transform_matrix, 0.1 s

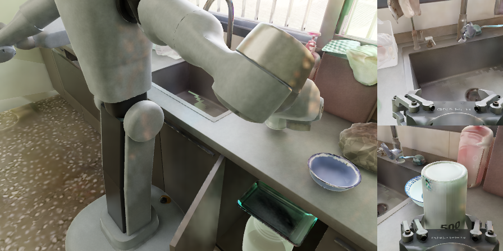R 423 -360 114, 71 51 -49, 59 -81 0, 70. L 311 330 138, 79 -24 -56, -30 -95 -2, 102. Camera -354 -729 596, 54 60 -59, 75 -67 0
right matrix: 0.399 0.586 0.705 0.423 0.287 -0.810 0.511 -0.360 0.871 -0.001 -0.492 0.114; gripper: 0.070
left matrix: 0.528 -0.300 0.795 0.311 -0.186 -0.954 -0.237 0.330 0.829 -0.023 -0.559 0.138; gripper: 0.102

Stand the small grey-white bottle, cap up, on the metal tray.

right matrix: 0.372 0.580 0.725 0.386 0.252 -0.815 0.522 -0.385 0.893 -0.011 -0.450 0.110; gripper: 0.029
